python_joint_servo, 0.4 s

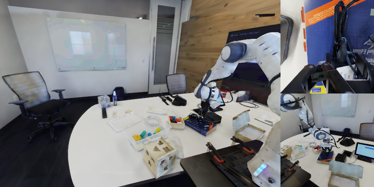R joints -11 48 -10 -108 16 156 -51, 568 -223 101, 0 -1 -100, -31 95 -1, 49. Camera -149 619 671, 90 -28 -35, -29 -96 2
arm.servo_j([-0.192, 0.840, -0.169, -1.886, 0.281, 2.714, -0.897])
arm.gripper.move(0.049)

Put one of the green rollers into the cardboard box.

arm.servo_j([-0.058, 0.581, -0.226, -2.061, 0.268, 2.630, -0.714])
arm.gripper.move(0.042)
